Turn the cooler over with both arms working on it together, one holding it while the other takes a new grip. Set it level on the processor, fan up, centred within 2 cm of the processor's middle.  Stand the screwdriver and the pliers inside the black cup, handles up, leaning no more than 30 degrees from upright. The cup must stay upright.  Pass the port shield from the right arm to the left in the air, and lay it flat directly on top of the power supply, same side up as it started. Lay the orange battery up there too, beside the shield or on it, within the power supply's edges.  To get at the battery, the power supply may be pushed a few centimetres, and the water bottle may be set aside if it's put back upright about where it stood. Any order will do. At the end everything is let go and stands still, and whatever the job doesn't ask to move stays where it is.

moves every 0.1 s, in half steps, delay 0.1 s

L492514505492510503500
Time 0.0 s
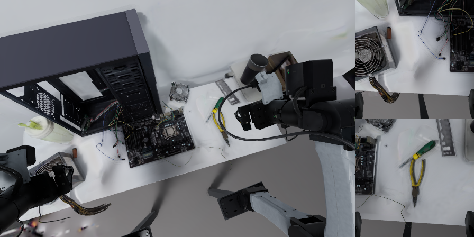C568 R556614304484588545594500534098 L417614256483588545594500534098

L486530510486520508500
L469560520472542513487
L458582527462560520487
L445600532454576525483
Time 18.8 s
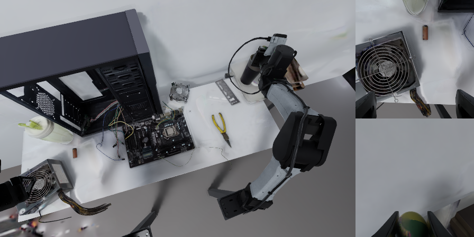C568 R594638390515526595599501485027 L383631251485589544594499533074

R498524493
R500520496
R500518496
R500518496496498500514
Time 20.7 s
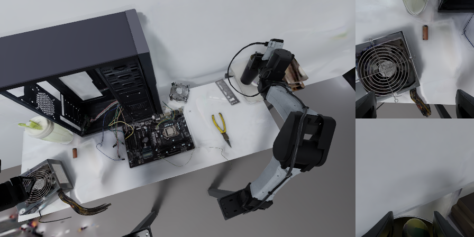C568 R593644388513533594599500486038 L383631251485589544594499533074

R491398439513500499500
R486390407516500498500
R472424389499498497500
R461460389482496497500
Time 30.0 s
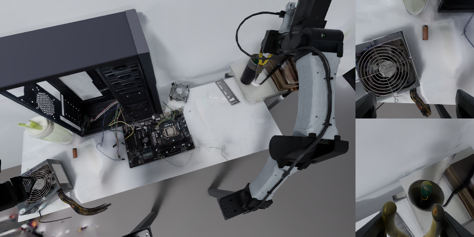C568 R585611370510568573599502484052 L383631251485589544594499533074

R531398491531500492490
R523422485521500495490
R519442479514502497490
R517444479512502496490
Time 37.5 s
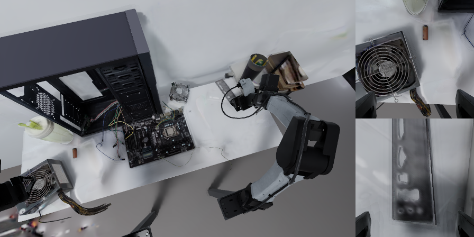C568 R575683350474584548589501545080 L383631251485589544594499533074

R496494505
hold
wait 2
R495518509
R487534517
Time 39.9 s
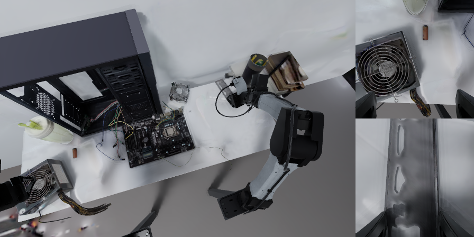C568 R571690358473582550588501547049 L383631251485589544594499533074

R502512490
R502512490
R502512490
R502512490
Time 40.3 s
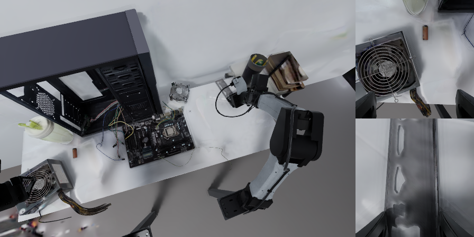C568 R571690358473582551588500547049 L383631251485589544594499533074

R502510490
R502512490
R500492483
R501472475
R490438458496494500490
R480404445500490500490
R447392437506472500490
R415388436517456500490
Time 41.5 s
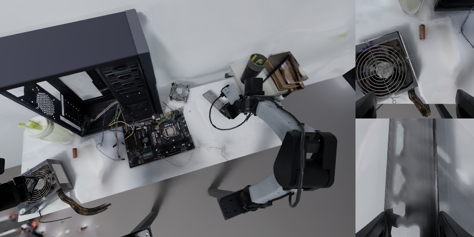C568 R553679334463587533573505568049 L386632252489589544596498528074

R363418416519428512490 L636522547517584496500
R364416412518428513490 L649522552519594494500
R364418412518428515490 L658526552520598493500
R365420410516428515490 L659526550521600491500
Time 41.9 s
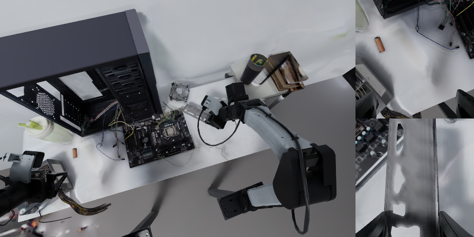C568 R532673319453587518544506590049 L405637260511587549599495487074

R365420410515430516490 L660526546523600491500
R366414415517430517490 L658526545523600491500
R368404426520434520490 L653532543519598488500
R369404429519436522490 L647536541518594487500
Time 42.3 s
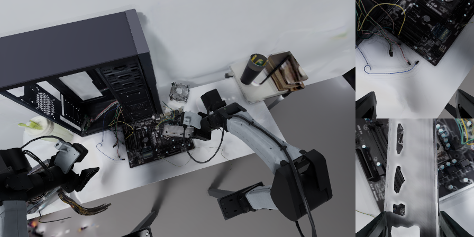C568 R512670301450587497509508599049 L430641268538582543578495438074

R387414438515446523490 L626534533515582489500
R400426447511452521490 L608524526515570489500
R420438457506462517490 L584516521512556490500
R429442462506466517490 L569508522514546492500
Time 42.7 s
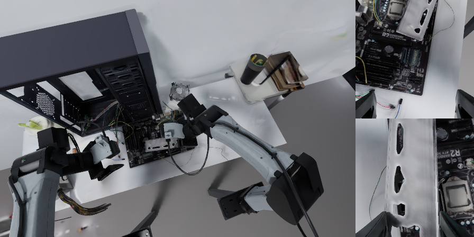C568 R496663290450586486482505598049 L450648274557578525545496411074

R448444478506476519490 L543498516511530494500
R465448491506484519490 L524492509508516495500
R477450498504490517490 L511490506507508494500
R479452498504492517490 L509492504504504495500
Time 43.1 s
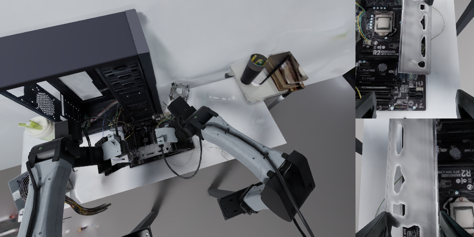C568 R491662287451585482473505596049 L456649276561577520532499405074

R478452500506492517490 L509492504504504495500
R479452498506492517490 L509492504502504494500
R482458497504494517490 L507494503502504494500
R489466496504496512490 L506496502
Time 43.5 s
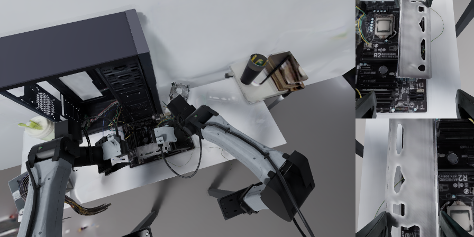C568 R490660287449584482471503596049 L456648276562576520531499405074

R494474498503498508490
R496480500504498506490
R499488502
hold
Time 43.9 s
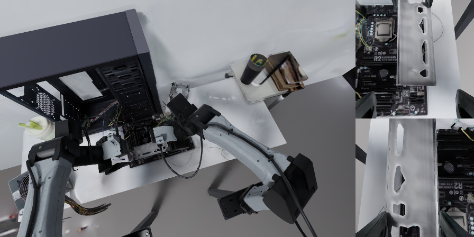C568 R488657286446582482469501595049 L457648277564574520530500404074

hold
hold
L514510503499496502500
L528518506
L542530503496492500500
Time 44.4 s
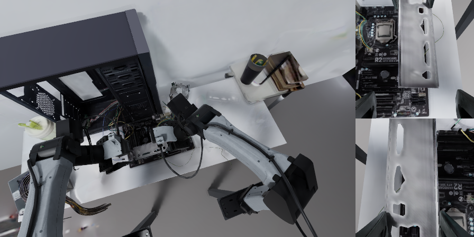C568 R488656286445582481469501595049 L458648278564574520529502404074

L545538494492488499500
L540536492492488499500
L531530491492488499500
L519524490491490501500
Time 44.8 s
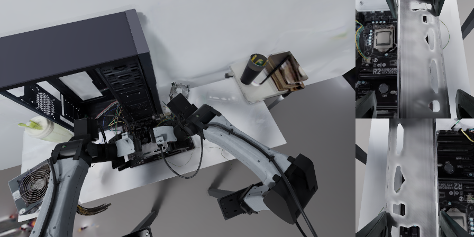C568 R488656286445582481469501595049 L465653280564574521529503404074

L512518490491492501500
L504512489495492502500
L498512489495492502500
L497510486495494502500
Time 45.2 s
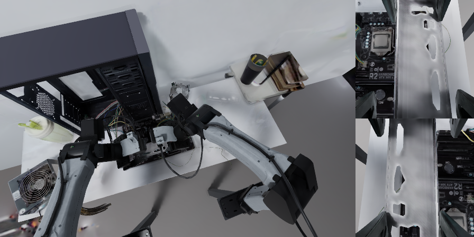C568 R488656286445582481469501595049 L468656281564574521530501405074

L496506488497494503500
L496506488497494503463
L496506488497496503463
L497502492499496504482
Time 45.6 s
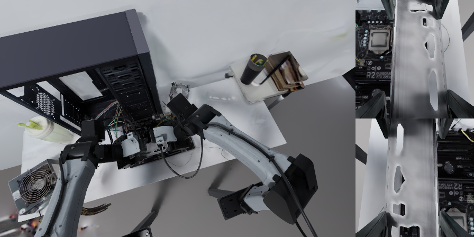C568 R488656286445582482469500595049 L468657280564574521531499405052

L493502495499498504491
L495502496499498504491
L495502496499498504491
L495502496
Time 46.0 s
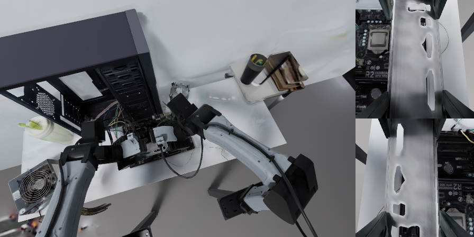C568 R488656286445582482468500595049 L468656280564574521532499405047

L496504499
R502504501 L496504499
L496504499
R502504501 L496504499
R502504501 L498504499
R502504501
hold
R502504501
R502504501
hold
R502504501
hold
R502502501498502499524
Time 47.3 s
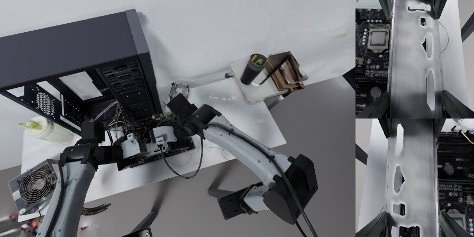C568 R488656286445581481468500595049 L468656279563574521533499406047

R500502500498502499524
R499502497500500500515
R498500495 L509490504503502493490
R498500495500494504500 L509488504504502491490
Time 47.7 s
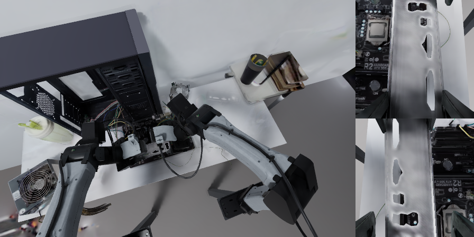C568 R488656287446583483471501596072 L467658279560577521533499406047

R498500495500494504500 L509488504504502491490
R498500495499494502500 L509490504503502493490
R498498495499494502500 L507492503502502494490
R513482501 L505494504
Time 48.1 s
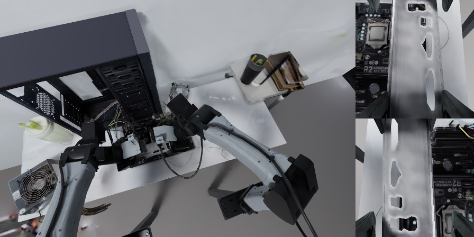C568 R488656287446583483470500596072 L468657279562576521533499406047

R528464506 L501496503
R541440516 L480492497
R546414530505500508500 L459488489
R538418529509498510500 L416484479504488501490
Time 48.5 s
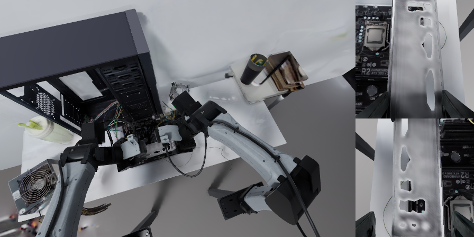C568 R493655286449583479469506595072 L468657278563575520533498406047

R527434525509496510500 L384482473509478504490
R511460515506496507500 L359484459511468504490
R502476511504498506500 L356490445511464506490
R496484509 L355502436507462505490
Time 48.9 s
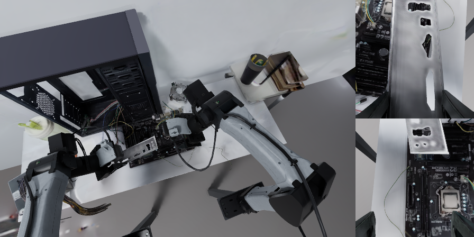C568 R499645289447582481469502595072 L450655273560575528546496411047

R497484507 L358506435505460504490
R500486506 L357506433504460506490
R500486506 L358506433502460505490
R497486507 L358506435502462505490
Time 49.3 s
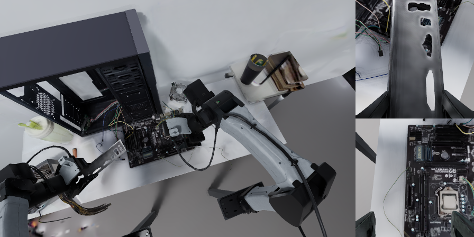C568 R499644289446582481469501595072 L422654261548574547572498431047

R499490504 L349506440502460505490
R499496502 L345506441500460504490
L345504441500458504490
L346506439499458504490
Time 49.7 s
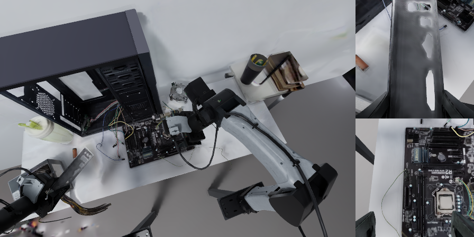C568 R499643290445581482469500595072 L397655250533574559588499452047

L346506437499456502490
L356508441498458499490
L367510445499458497490
L402526460499468497490
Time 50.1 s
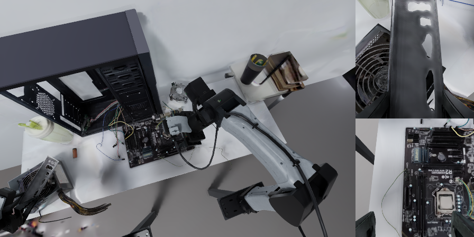C568 R499643290445581482469500595072 L372655240517574565597501474047

L429542473499476497490
L463552486498486495490
L479556492498490495490
L494550493498494493490
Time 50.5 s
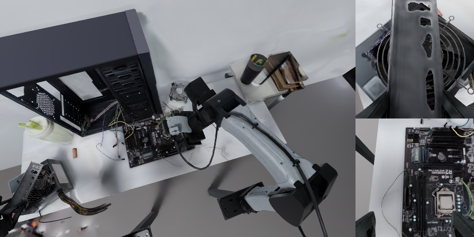C568 R499643290445581482469500595072 L361660236508574566599503485047

L504548491497494490490
L503538493497496490490
L503530493497496490490
L501526492497496492490
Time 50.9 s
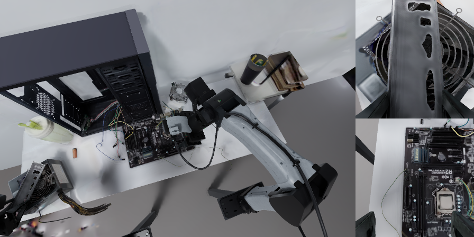C568 R499643290445581482469500595072 L361663236507574567599503486047

L501524492497496492490
L501524492498496493526
L501524492498496493526
L503520493498498493516
